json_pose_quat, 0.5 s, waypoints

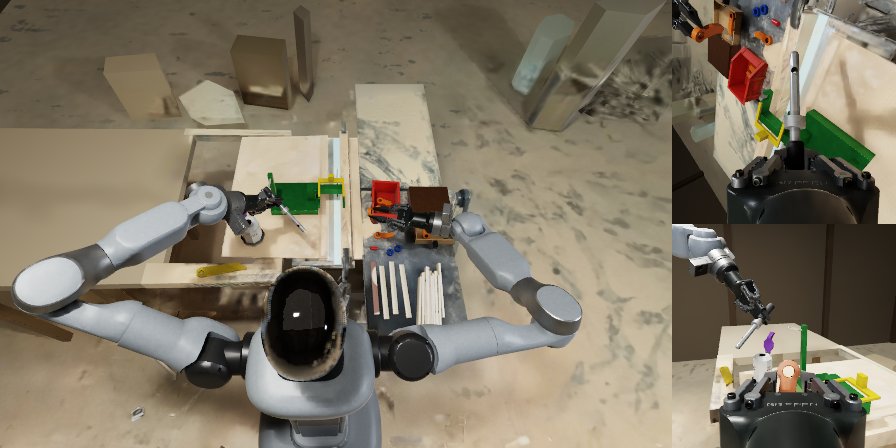R 462 -185 227, 28 95 -12, 96 -29 -1, 28. L 491 116 249, 50 -51 -69, -25 68 -69, 20. Camera -161 -40 1215, 51 -2 -86, -2 -100 2
{"right": {"position": [0.462, -0.185, 0.227], "rotation": [0.398, -0.601, -0.446, -0.531], "gripper": 0.028}, "left": {"position": [0.491, 0.116, 0.249], "rotation": [0.201, -0.215, 0.895, -0.335], "gripper": 0.020}}

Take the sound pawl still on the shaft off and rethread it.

{"right": {"gripper": 0.012}, "left": {"position": [0.504, 0.021, 0.191], "rotation": [-0.049, -0.443, 0.802, -0.398], "gripper": 0.000}}
